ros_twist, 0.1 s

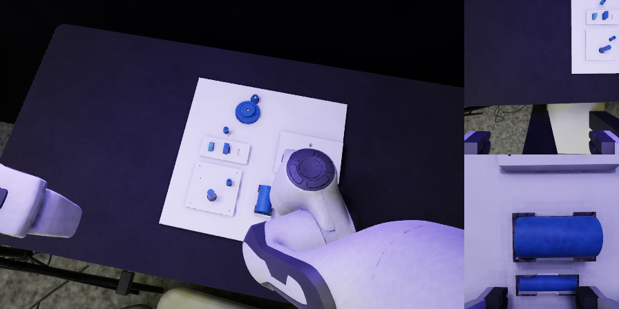R 475 -131 38, 0 -2 -100, 100 1 -1, 53. L 326 253 314, -1 -1 -100, 1 -100 1, 78. Camera 305 -50 807, 33 7 -94, 22 -98 0

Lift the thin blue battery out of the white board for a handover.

right_twist: {linear: {x: 0.000, y: 0.000, z: 0.000}, angular: {x: 0.00, y: 0.00, z: 0.00}}
right_gripper: {position: 0.054}
left_twist: {linear: {x: 0.000, y: 0.000, z: 0.000}, angular: {x: 0.00, y: 0.00, z: 0.00}}
left_gripper: {position: 0.078}
